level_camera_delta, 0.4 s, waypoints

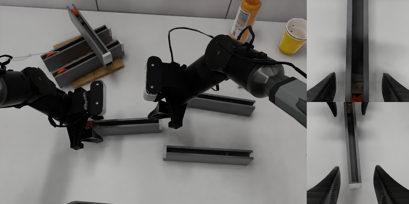R 2 570 291, -56 83 -1, 2 2 100, 37. L -134 653 276, 44 90 1, 7 -3 -100, 52. Camera 687, 0 88 47, 100 0 0

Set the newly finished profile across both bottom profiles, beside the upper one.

R535495532493537491501 L537503506502500490501
